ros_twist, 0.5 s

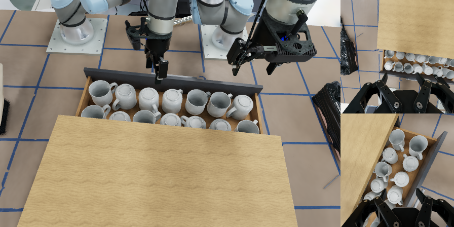R 385 4 189, 23 -11 -97, -92 -35 -18, 88. L 512 257 369, 0 2 -100, 5 -100 -2, 88. Camera 878 14 795, -49 7 -87, 2 100 7

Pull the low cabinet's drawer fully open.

right_twist: {linear: {x: -0.116, y: 0.073, z: -0.043}, angular: {x: 0.19, y: -0.14, z: -0.39}}
right_gripper: {position: 0.088}
left_twist: {linear: {x: 0.000, y: 0.000, z: 0.000}, angular: {x: 0.00, y: 0.00, z: 0.00}}
left_gripper: {position: 0.088}
